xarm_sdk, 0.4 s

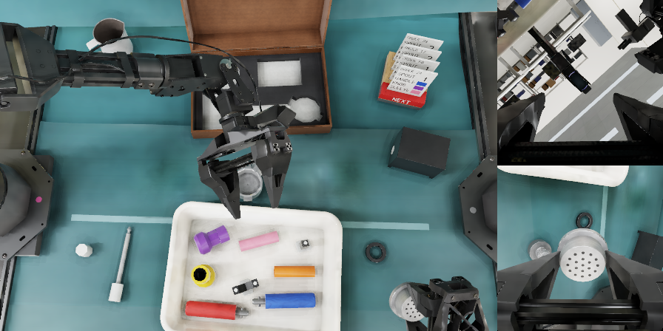R -160 -229 146, 48 22 -85, 87 2 50, 43. L -24 -5 162, -94 -28 -19, 9 -74 66, 69. Camera -159 -11 792, 30 3 -95, 2 -100 -2
right.set_servo_cartesian([-160.2, -228.6, 146.2, 149.6, -10.4, 97.3])
right.set_gripper_position(534)
left.set_servo_cartesian([-24.3, -4.5, 162.2, 106.2, 46.4, -61.2])
left.set_gripper_position(849)

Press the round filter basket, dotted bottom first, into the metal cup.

right.set_servo_cartesian([-100.3, -173.2, 176.0, 127.1, 5.9, 116.7])
right.set_gripper_position(0)
left.set_servo_cartesian([14.7, -58.5, 205.4, 79.3, 50.1, -65.1])
left.set_gripper_position(847)
